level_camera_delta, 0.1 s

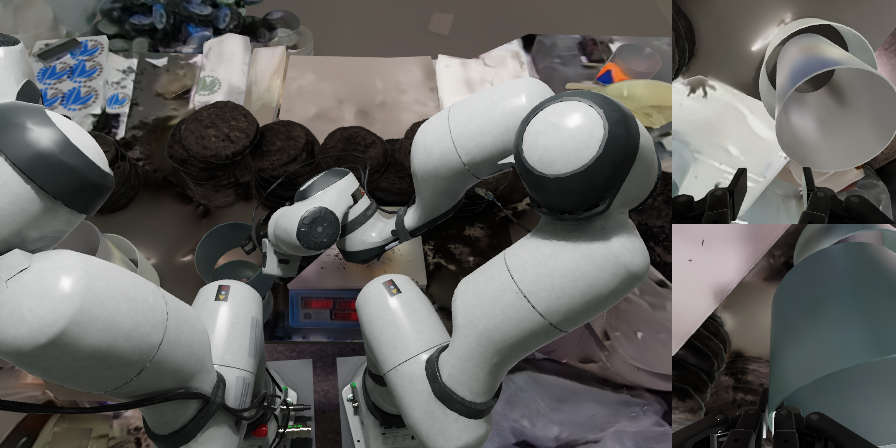R -161 821 449, -42 81 41, -70 0 -71, 7. L -616 723 468, -29 93 -23, 53 -4 -85, 49. Camera 1092, 2 87 50, 100 -3 0

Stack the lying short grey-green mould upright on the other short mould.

R482513480498495505493 L500500500500500500501
